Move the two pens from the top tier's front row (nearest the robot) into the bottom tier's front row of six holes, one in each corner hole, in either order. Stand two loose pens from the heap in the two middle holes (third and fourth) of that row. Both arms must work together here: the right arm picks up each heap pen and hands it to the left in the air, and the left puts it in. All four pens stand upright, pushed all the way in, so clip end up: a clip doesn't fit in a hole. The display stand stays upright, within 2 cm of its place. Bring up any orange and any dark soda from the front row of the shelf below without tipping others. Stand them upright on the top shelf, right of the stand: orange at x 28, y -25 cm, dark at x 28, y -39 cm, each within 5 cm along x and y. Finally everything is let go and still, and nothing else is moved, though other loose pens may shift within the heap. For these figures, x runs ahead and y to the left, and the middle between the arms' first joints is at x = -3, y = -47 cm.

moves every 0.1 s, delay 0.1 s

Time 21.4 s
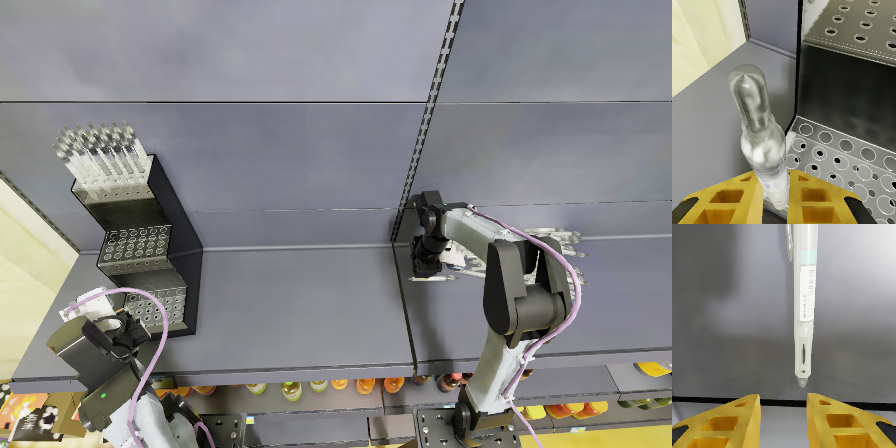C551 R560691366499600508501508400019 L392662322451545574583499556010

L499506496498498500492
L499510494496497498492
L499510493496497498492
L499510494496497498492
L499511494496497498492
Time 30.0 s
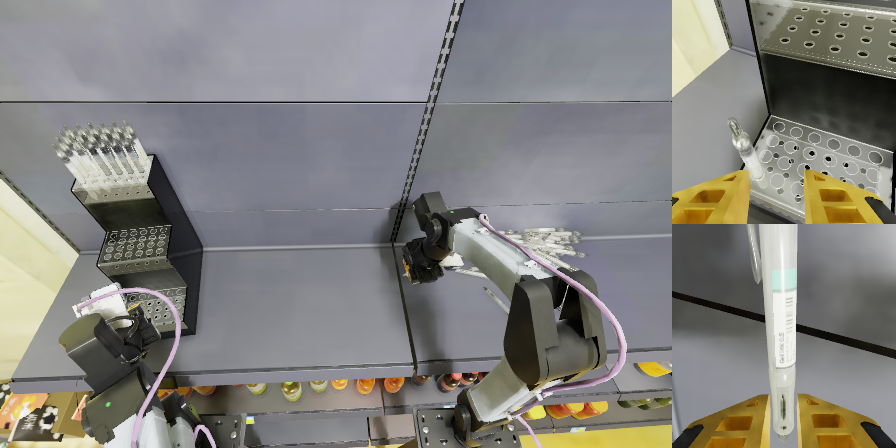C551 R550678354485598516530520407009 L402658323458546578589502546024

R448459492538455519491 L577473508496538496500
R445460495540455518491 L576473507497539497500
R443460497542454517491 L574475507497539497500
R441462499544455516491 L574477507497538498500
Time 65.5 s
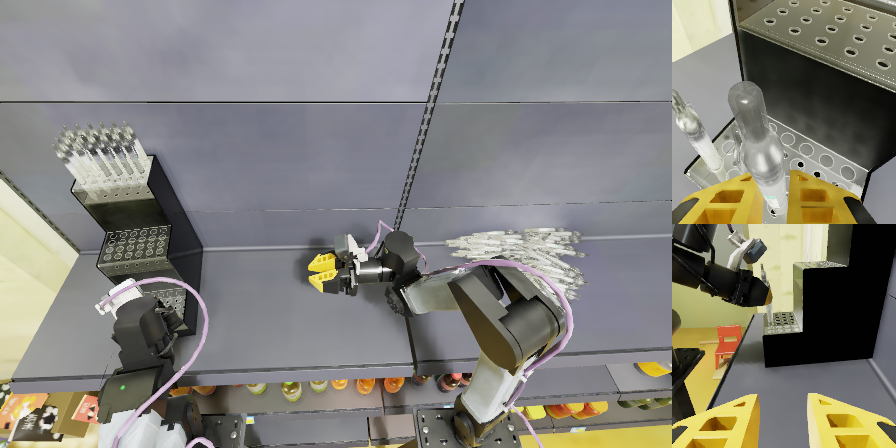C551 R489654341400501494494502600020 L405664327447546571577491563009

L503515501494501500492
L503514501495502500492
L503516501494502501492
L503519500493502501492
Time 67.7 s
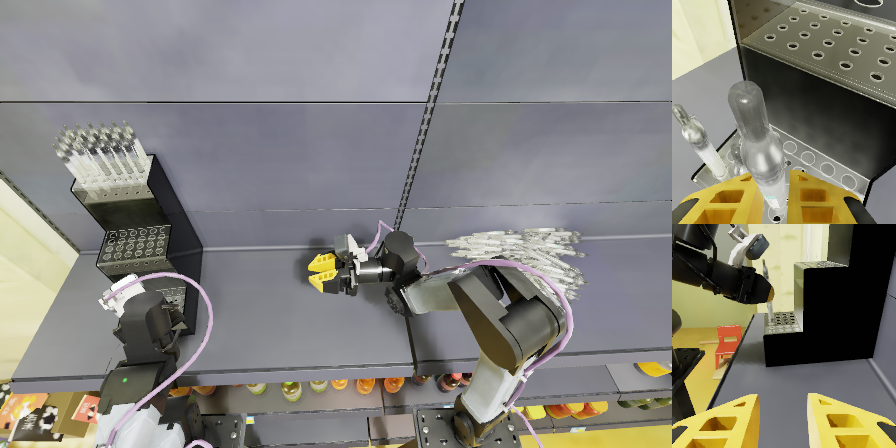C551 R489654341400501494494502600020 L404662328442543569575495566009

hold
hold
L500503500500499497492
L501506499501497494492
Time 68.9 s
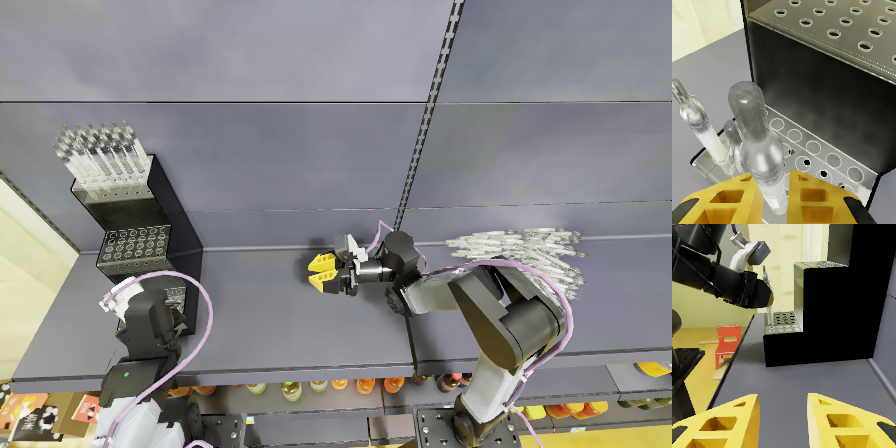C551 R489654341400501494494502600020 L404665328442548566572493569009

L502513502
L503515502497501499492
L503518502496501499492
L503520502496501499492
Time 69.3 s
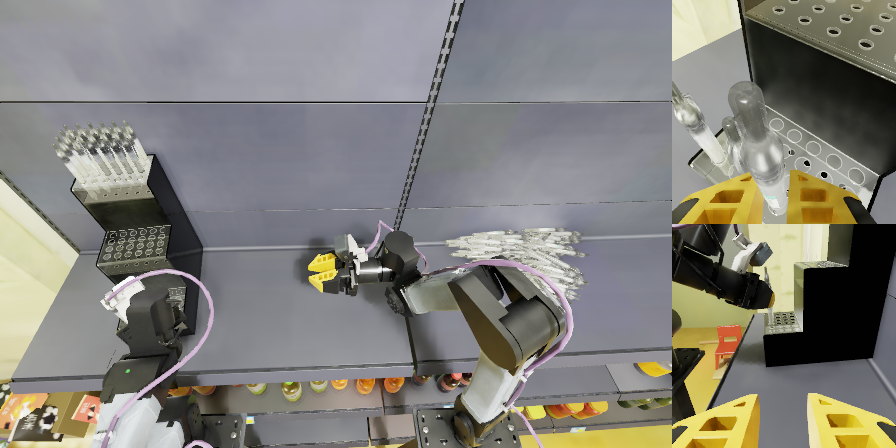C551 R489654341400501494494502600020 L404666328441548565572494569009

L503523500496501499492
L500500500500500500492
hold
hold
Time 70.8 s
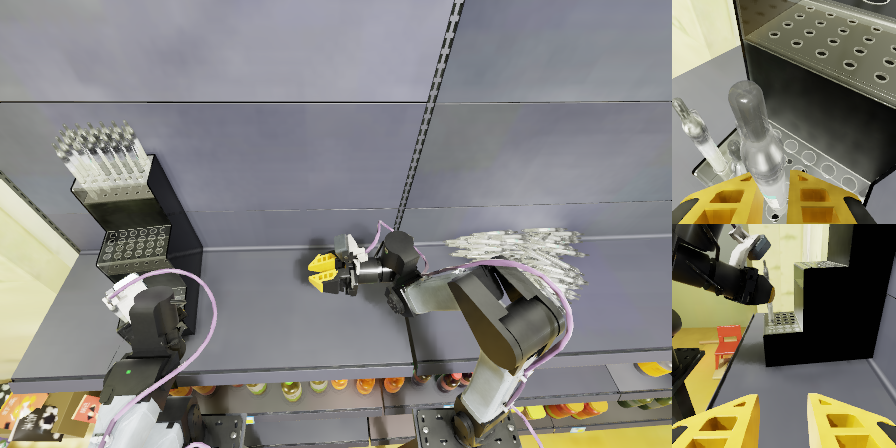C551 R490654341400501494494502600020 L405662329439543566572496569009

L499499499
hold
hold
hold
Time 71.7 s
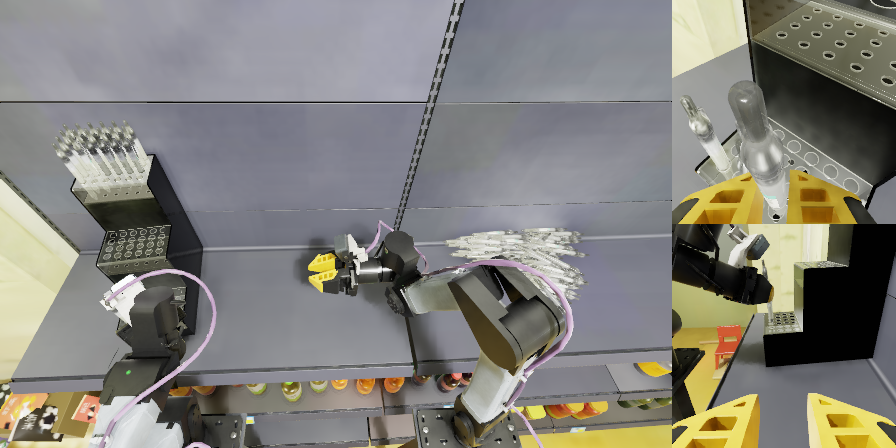C551 R490654341400501494494502600020 L404662328438543565570493571009

L500511498500496493492
L501511499498498495492
L501512500495499497492
L501514500494500498492
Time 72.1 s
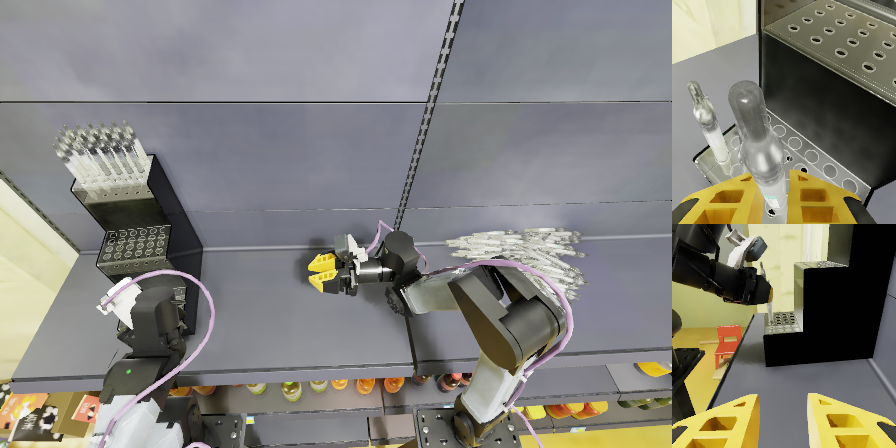C551 R490654341400501494494502600020 L404663328437545564566487574009

L502517501493500499492
L502520500492501499492
L503522501492502500492
L503523501492502500492
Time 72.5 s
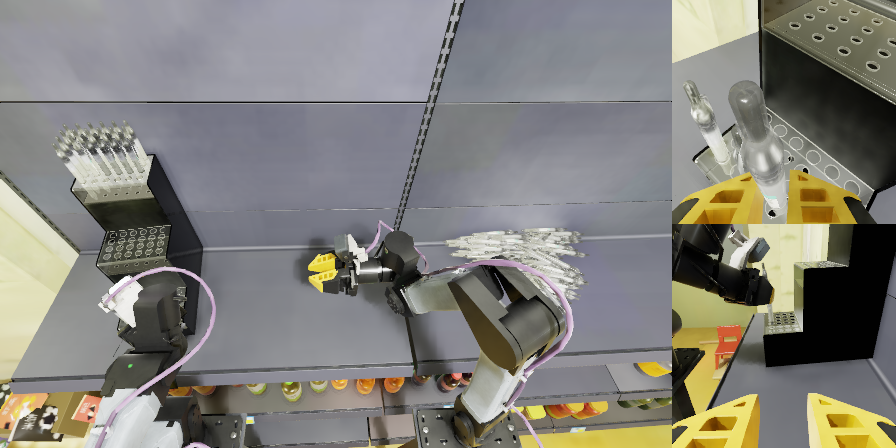C551 R490654341400501494494502600020 L404664328436546562565489575009

L503522501493503500492
L504522502493503500492
L504524502494503500492
L500500500500500500492
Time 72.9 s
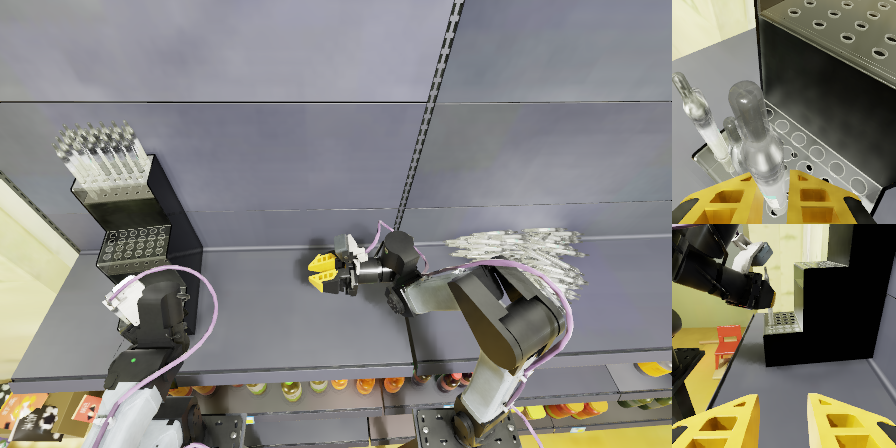C551 R490654341400501494494502600020 L404666329436548560565492576009

L500500500
hold
L500503500
L501494499500499502492
L502486498501499505492
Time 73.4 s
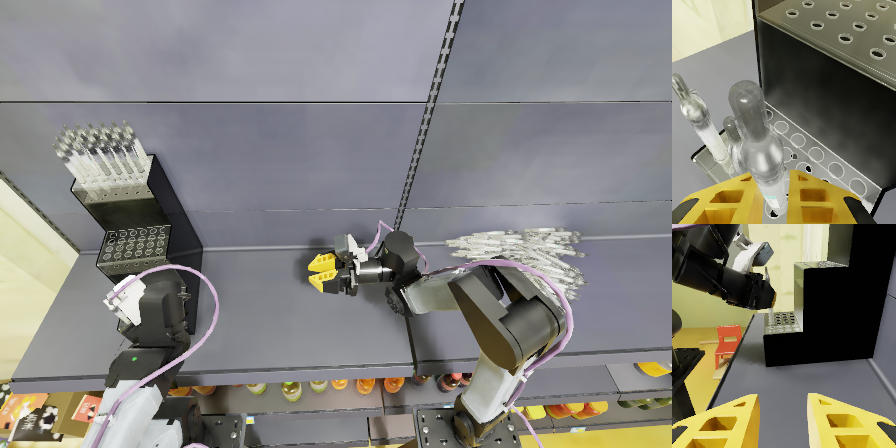C551 R490654341400501494494502600020 L404666329435547560565493576009

L501487498502498505492
L500492498501498503492
L498497498
L498498499
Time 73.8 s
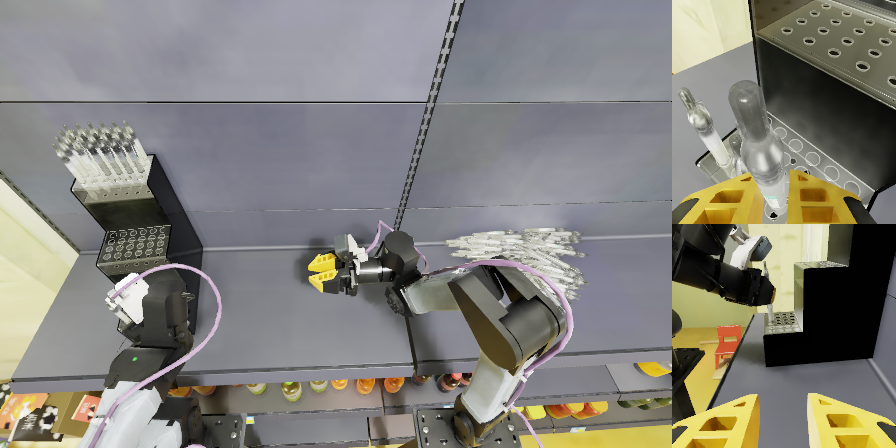C551 R490654341400501494494502600020 L405663329434544560565495576009

L499498499
hold
hold
hold
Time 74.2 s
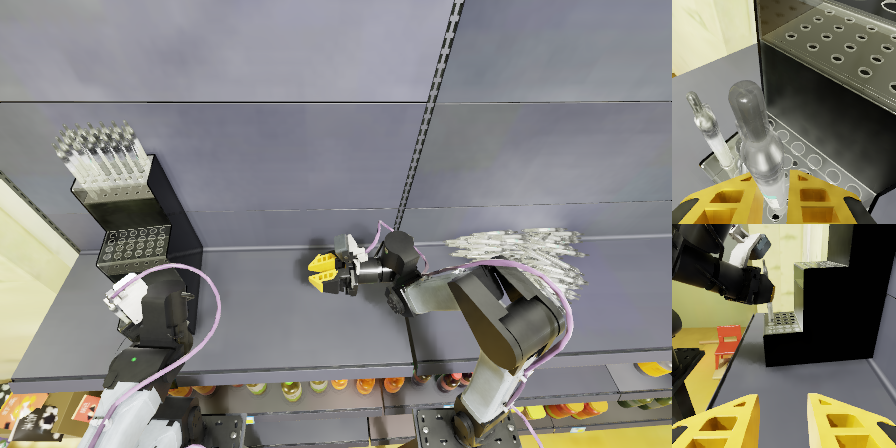C551 R490654341400501494494502600020 L404662328433544560564494576009

hold
hold
L501501500500501497492
L501502500500502494492
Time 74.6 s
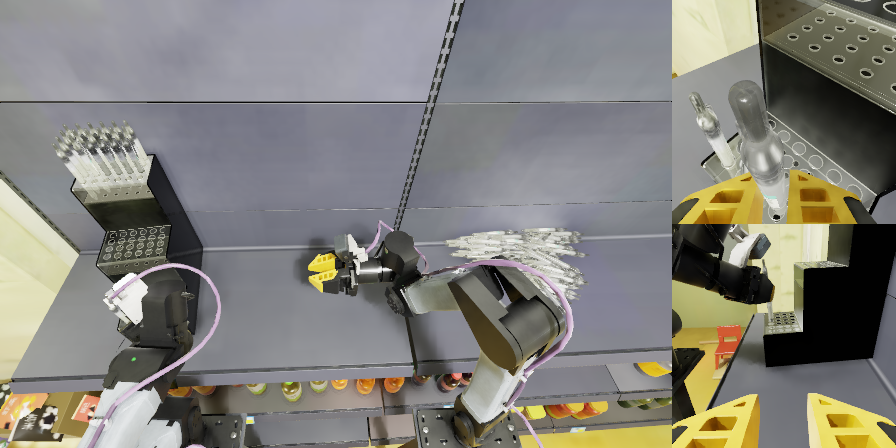C551 R490654341400501494494502600020 L404662328432544560564494577009

L501502500500502494492
L502503501500503495492
L503503501500503496492
L503503501500503497492
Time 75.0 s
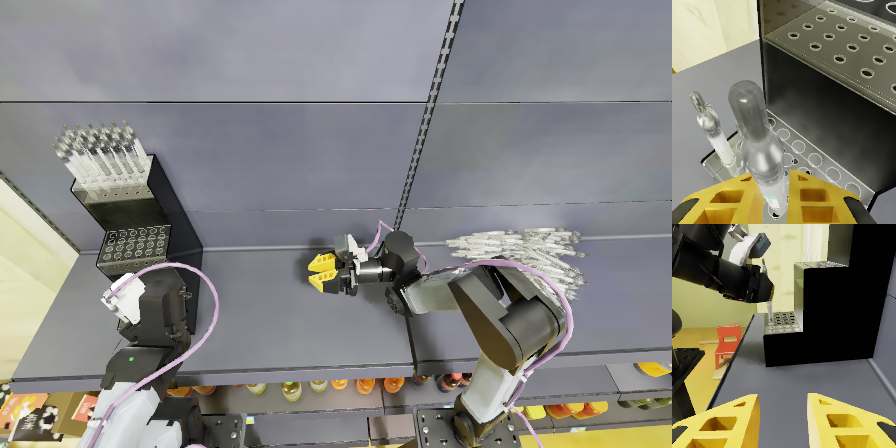C551 R490654341400501494494502600020 L404662328434545560564493576009

L502502501500502497492
L502502502501502498492
L501501501
hold
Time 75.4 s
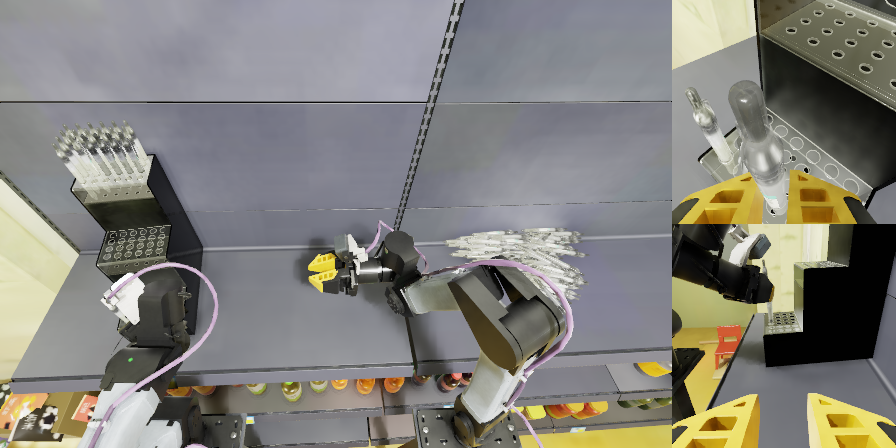C551 R490654341400501494494502600020 L405662328435547560565492576009

hold
L501502501
hold
hold
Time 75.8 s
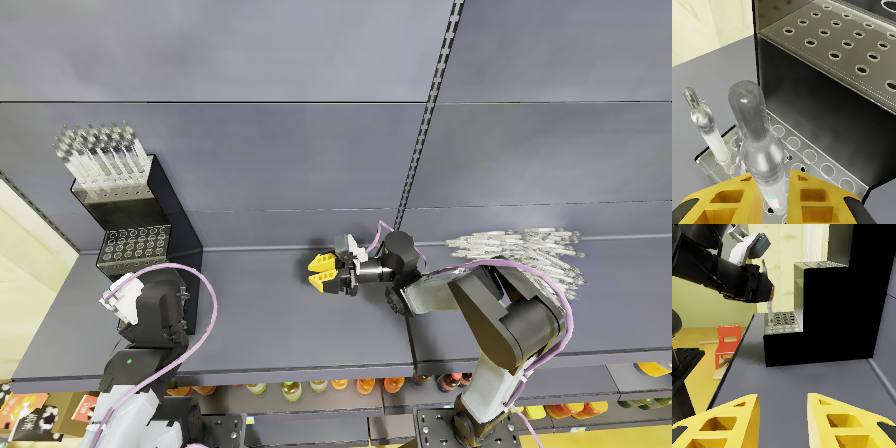C551 R490654341400501494494502600020 L405662328436547561565491575009

hold
hold
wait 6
L499501499
hold
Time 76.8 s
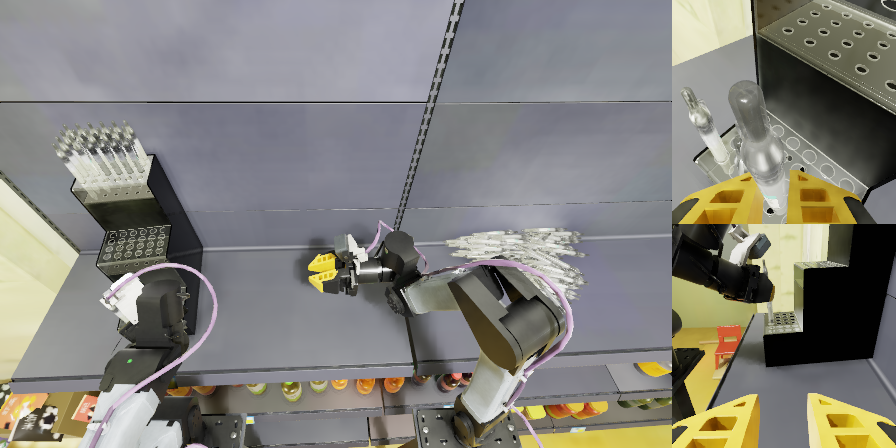C551 R490654341400501494494502600020 L405662328436547561565491575009

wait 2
L499503500497500501492
L499506501494501502492
L499508501493501502492
L500509501493502502492
L501509499493502501492
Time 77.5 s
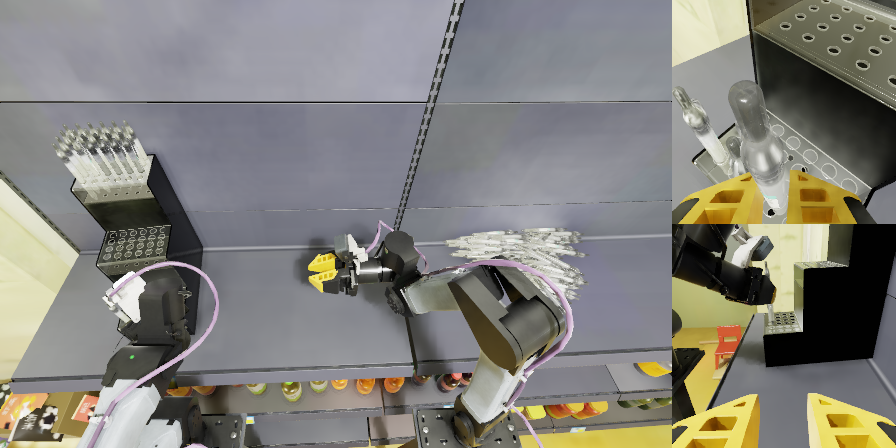C551 R490654341400501494494502600020 L405663329436547560566493575009

L501512498491502501492
L501515497490501500492
L502515497490501500492
L500500500500500500492
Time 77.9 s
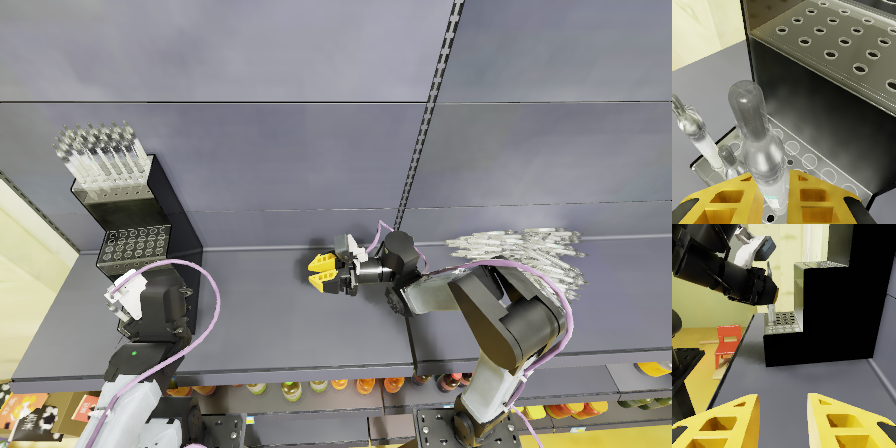C551 R490654341400501494494502600020 L404663330435546560565495575009

L500500500
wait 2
L502500497500500499492
L502499494501500498492
L503498491501500497492
L502500490500499496492
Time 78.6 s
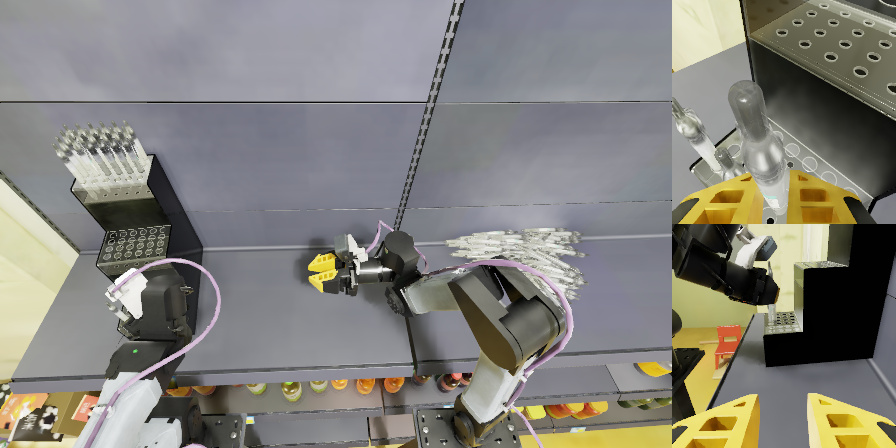C551 R490654341400501494494502600020 L404663330434546560565495576009

L502502492499500497492
L502503494498500497492
L502503496
L502502497
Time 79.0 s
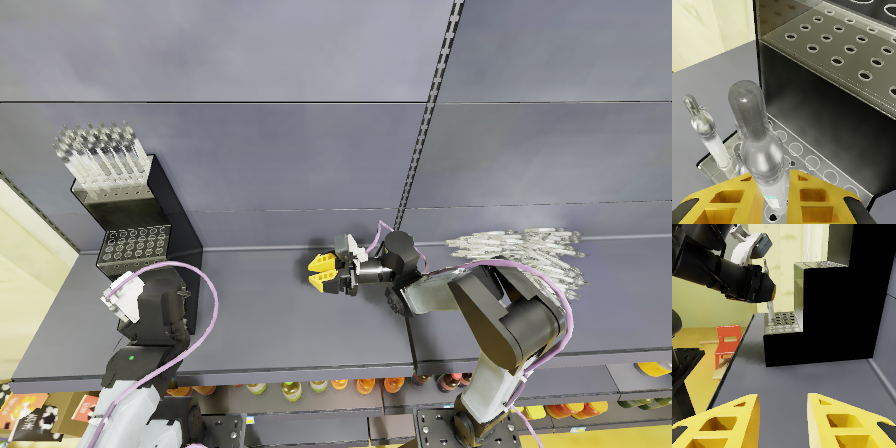C551 R490654341400501494494502600020 L404662329434545560564493576009

L502501497
L502500498
L502499500
L502497501
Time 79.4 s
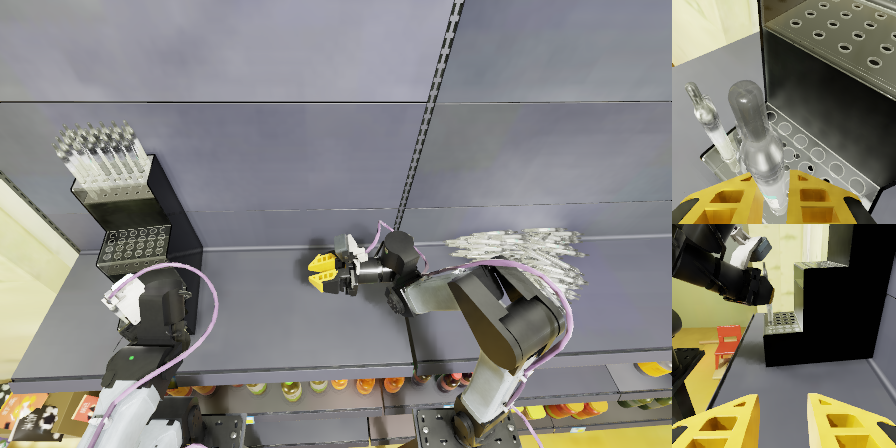C551 R490654341400501494494502600020 L404664328435548559564494576009

L501496502
L501496502
L500496502
L501496502
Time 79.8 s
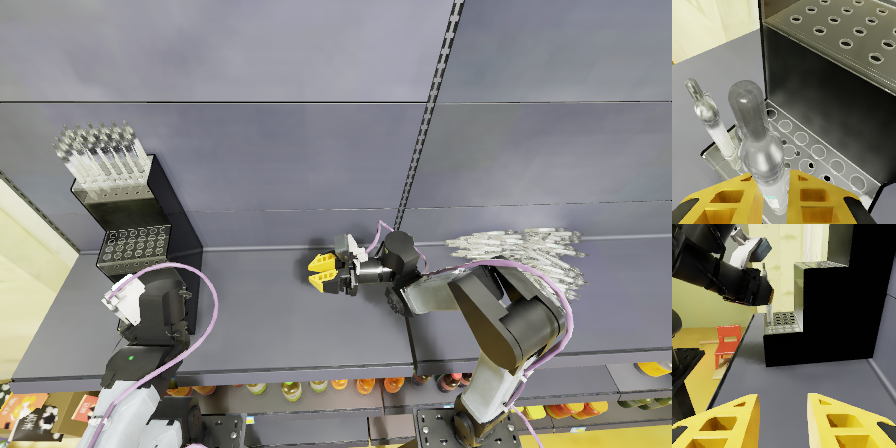C551 R490654341400501494494502600020 L404664327435549558564494576009

L501496503
L501497503
L500498502
L500498501
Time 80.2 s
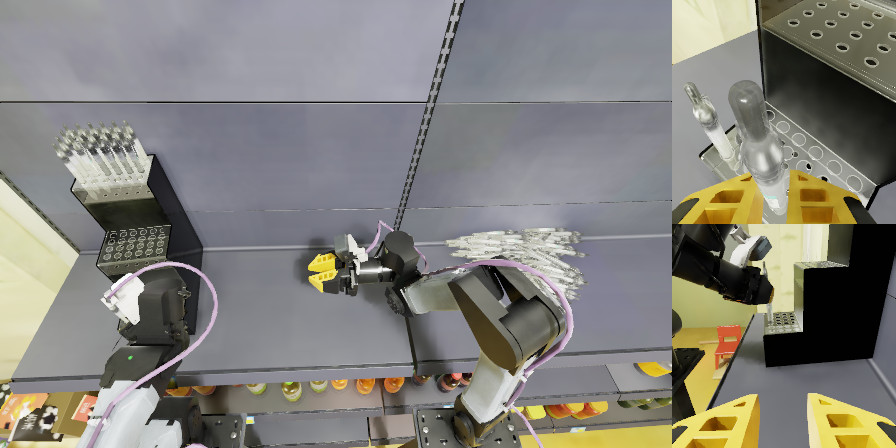C551 R490654341400501494494502600020 L405663328436549559565493576009

hold
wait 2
L499502502499500502492
L499504503496501503492
L499504503496501504492
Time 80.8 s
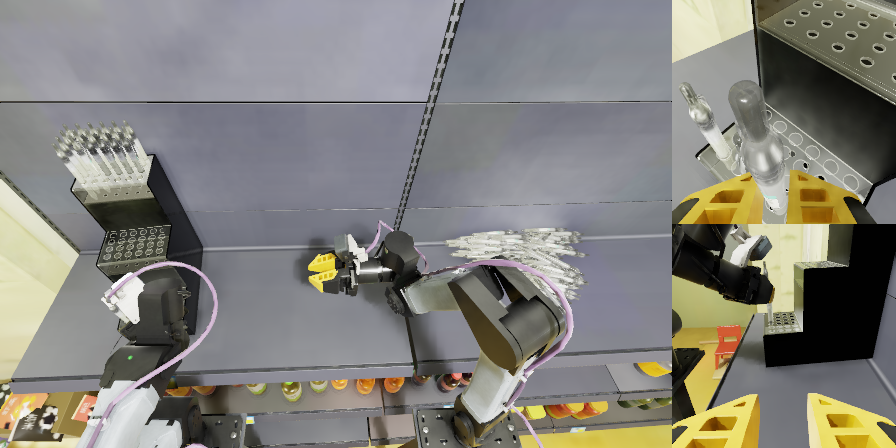C551 R490654341400501494494502600020 L405663328436549560565492576009

L498507502494501503492
L498509502494500503492
L498512500492500503492
L499515499493501502492
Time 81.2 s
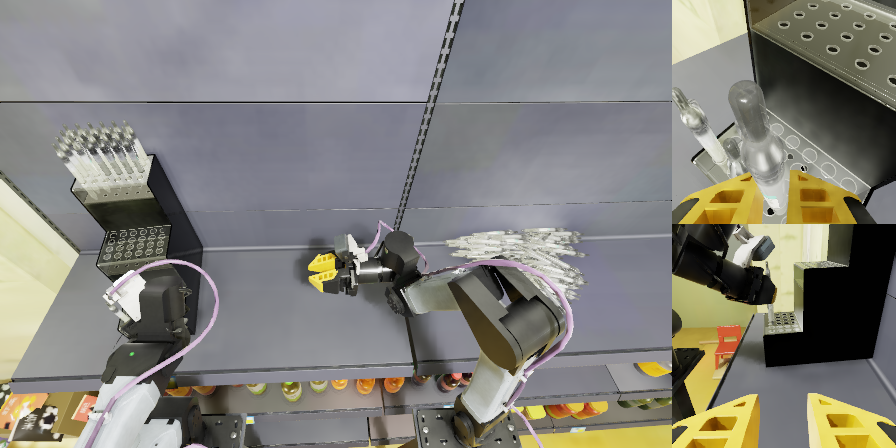C551 R490654341400501494494502600020 L405663330436549560565494575009

L498518497494500502492
L499520495495500502492
L499523496496501501492
L499525494496500501492
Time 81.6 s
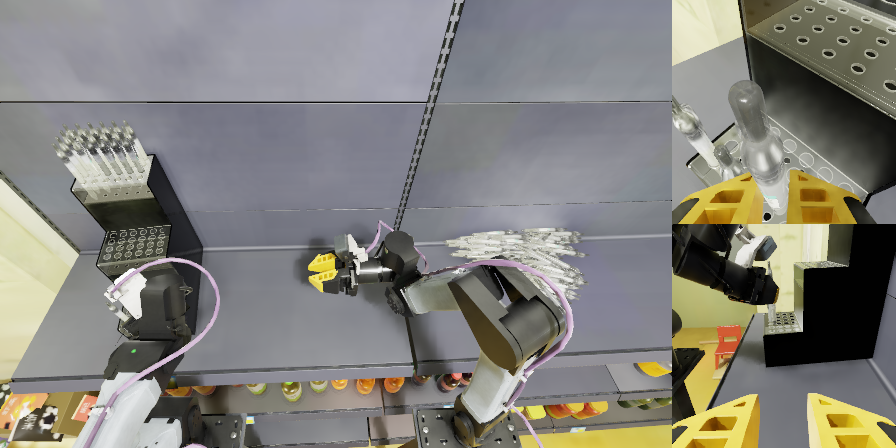C551 R490654341400501494494502600020 L405663331436547560565493575009

L499527493495500501492
L500530492493501501492
L500533491492501500492
L500535490490501500492
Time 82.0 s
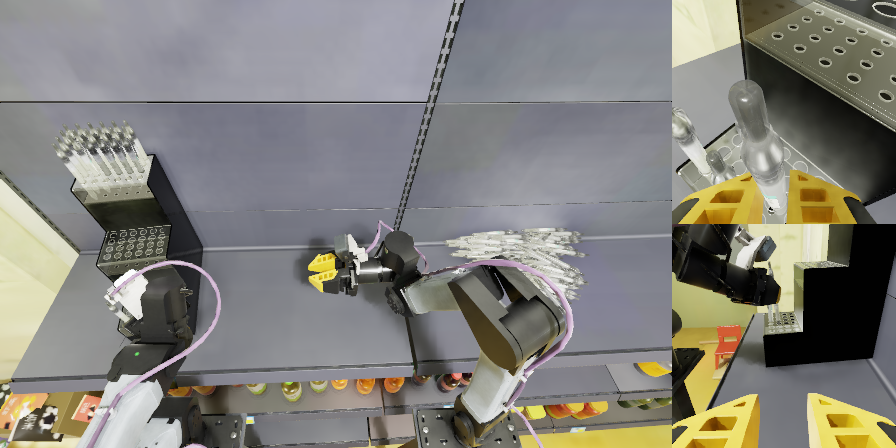C551 R490654341400501494494502600020 L404663332435543563565489575009

L500500500500500500492
L500500500500500500492
hold
L500502499
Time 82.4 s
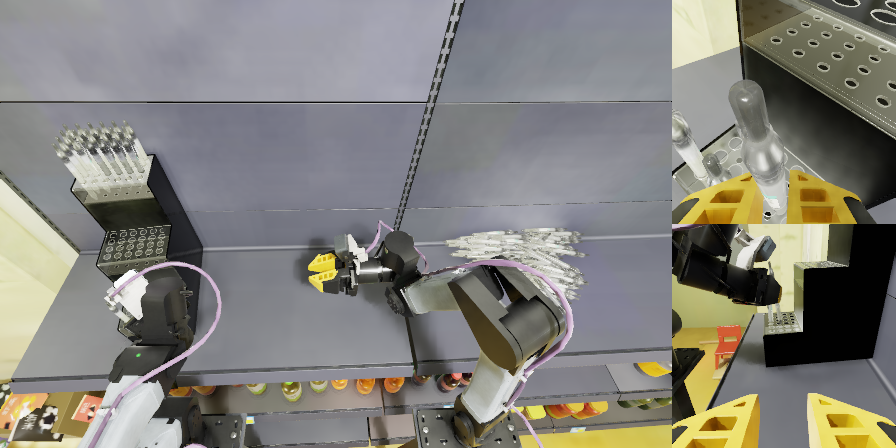C551 R490654341400501494494502600020 L404663332435542563565487575009

L500503499
L501502496497500500492
L502502493495499500492
L502501491494499499492
L501502489493497499492
L500503487492497500492
L500504486492497500492
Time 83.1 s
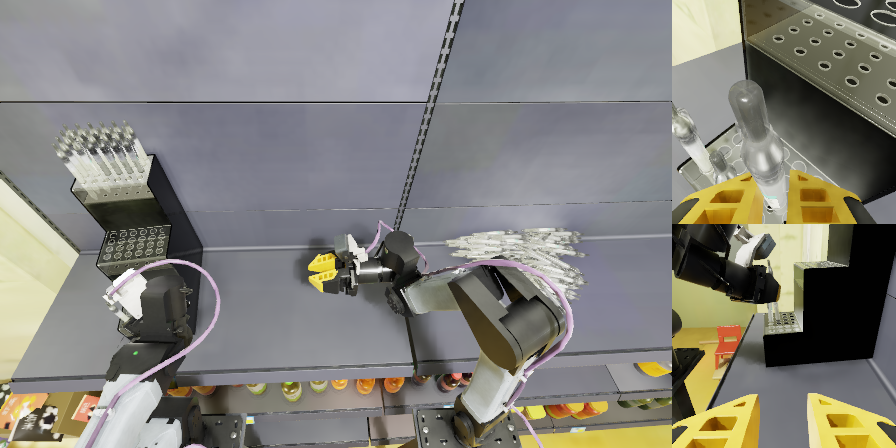C551 R490654341400501494494502600020 L405662331436545562564488576009

L498504487493496501492
L497504490495496502492
L497503492496497502492
L496502493497497502492
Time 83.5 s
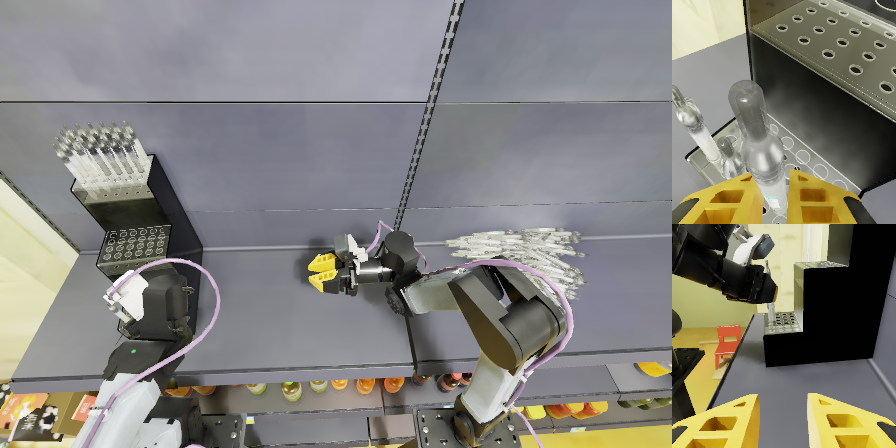C551 R490654341400501494494502600020 L406662330436548560564490576009

L496501493498497503492
L497501495498498502492
L498501497
L499501498
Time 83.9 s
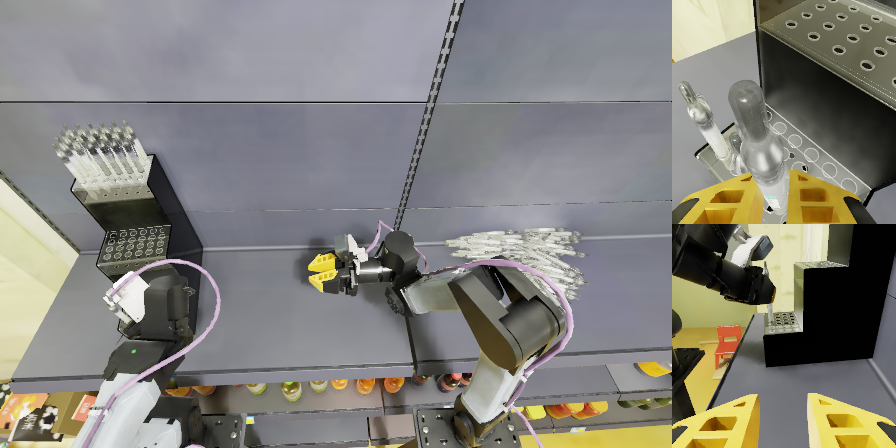C551 R490654341400501494494502600020 L405663328434548558563493578009

hold
hold
hold
hold
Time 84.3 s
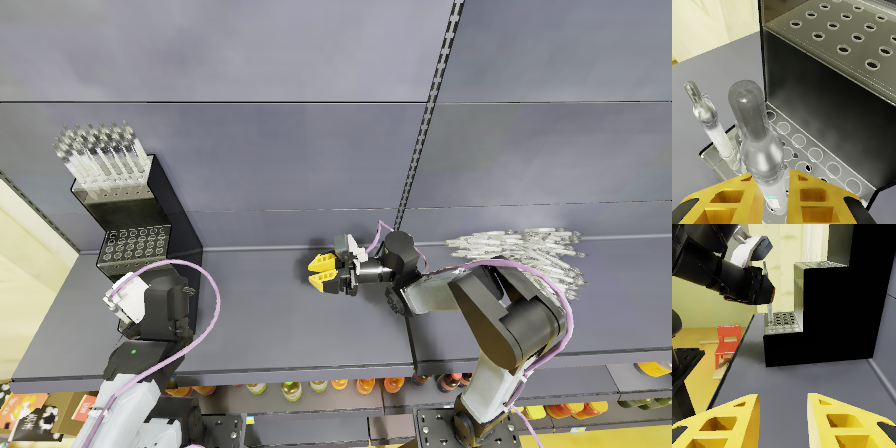C551 R490654341400501494494502600020 L405663328433548557562493578009

L500503501498500501492
L500506502496501501492
L500507502496501501492
L501508502495501501492
L501511502494501501492
L501513502493501501492
L501516502494501500492
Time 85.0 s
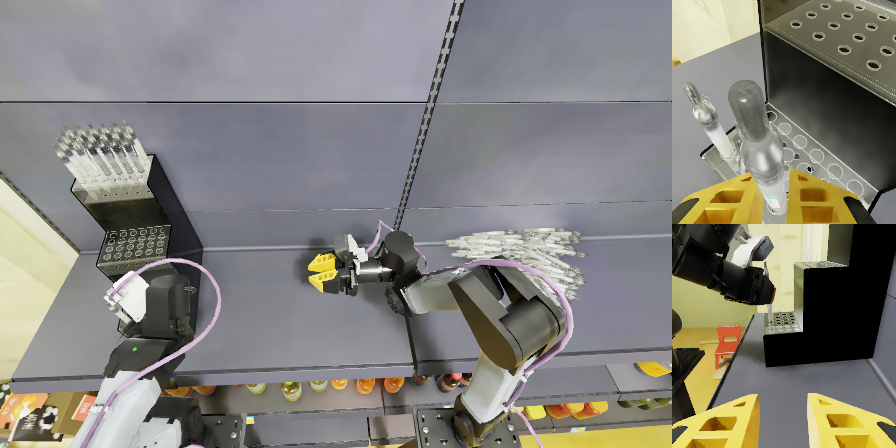C551 R490654341400501494494502600020 L405663328433548556562495579009

L501518501496502500492
L502516501
L502517501500502499492
L502517501
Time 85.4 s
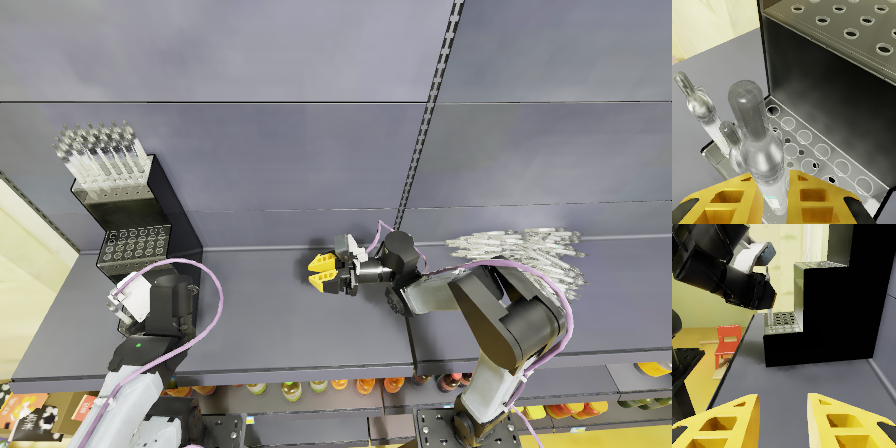C551 R490654341400501494494502600020 L404666328432550554561498579009

L502518501501502498492
L502522500
L502524499498502498492
L500500500500500500492
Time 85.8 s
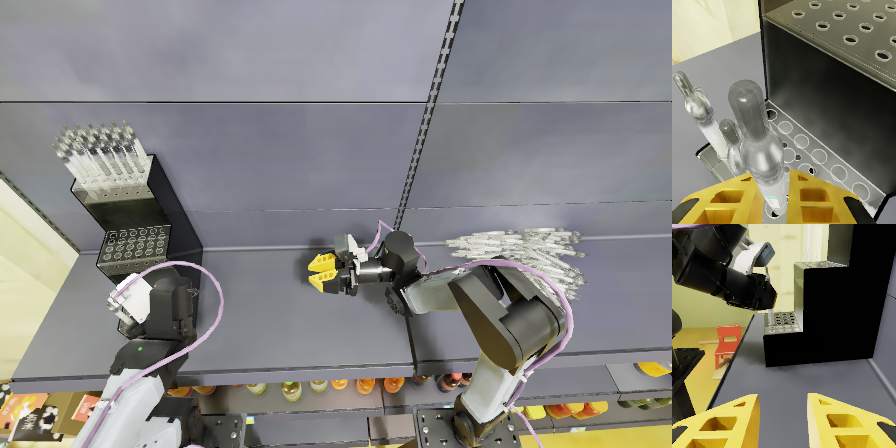C551 R490654341400501494494502600020 L404666329431547556561495579009

L500500500500500500492
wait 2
L500494499501499501492
L500487498502498502492
L500488498502499502492
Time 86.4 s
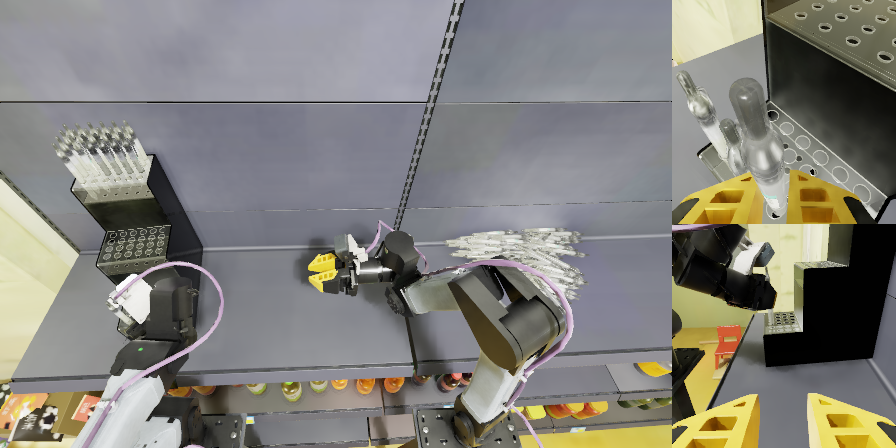C551 R490654341400501494494502600020 L404665329431546555560495580009

L500491498
L499497498
hold
hold
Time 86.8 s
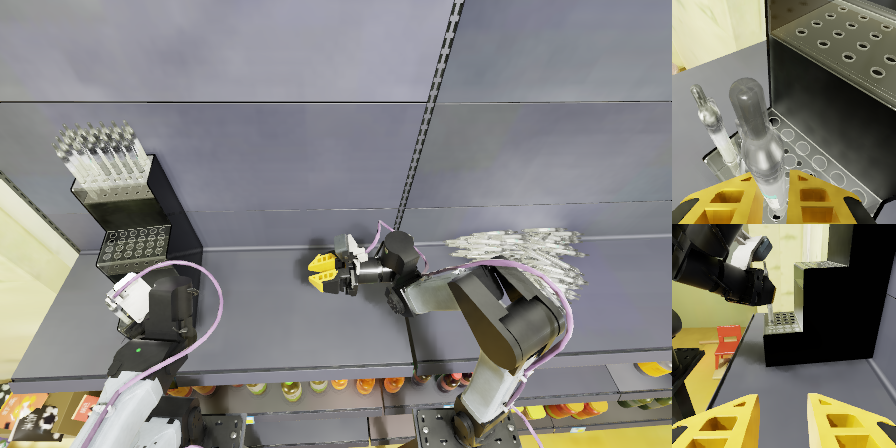C551 R490654341400501494494502600020 L404663328430544555560494580009

hold
L501498499500500498492
L502497499500501496492
L502496499501501496492
L502498500501502496492
